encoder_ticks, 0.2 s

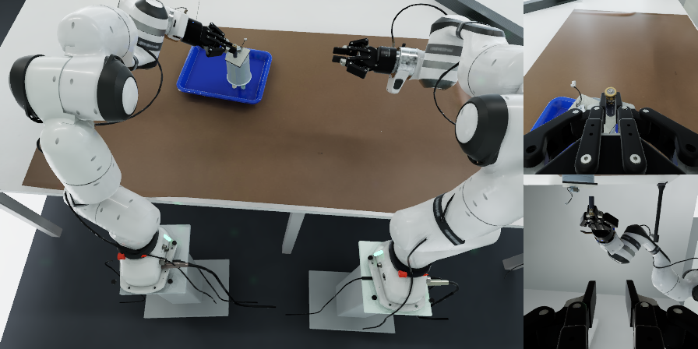R joints 6 -3 -9 -135 93 92 46, 495 -154 309, 9 100 0, -100 9 -1, 30. L joints -28 5 20 -118 -72 112 118, 575 169 233, 8 -87 -48, -99 -10 1, 14. Camera -293 27 1073, 44 2 -90, 6 -100 1
2119,2017,1950,510,3103,3094,2573,30,1733,2109,2279,700,1233,3318,3385,14

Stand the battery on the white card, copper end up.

2119,2017,1950,510,3103,3094,2573,30,1736,2148,2277,728,1211,3319,3406,0
